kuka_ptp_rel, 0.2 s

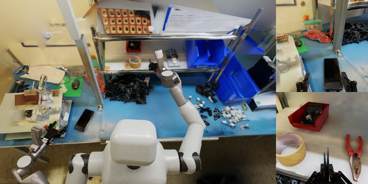R joints 59 30 -38 -91 68 54 -29, 665 -132 297, 87 27 -42, 30 -95 0, 9. L joints 50 16 -71 -122 -38 20 -66, 258 450 193, 90 -34 -27, -35 -94 -1, 70. Camera -140 -3 1133, 56 -2 -83, -2 -100 1

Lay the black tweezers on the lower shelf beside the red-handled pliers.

R: PTP_REL {A1 4.64, A2 -5.21, A3 -2.78, A4 10.90, A5 -2.60, A6 -2.05, A7 0.16}
R: GRIP(0.0)
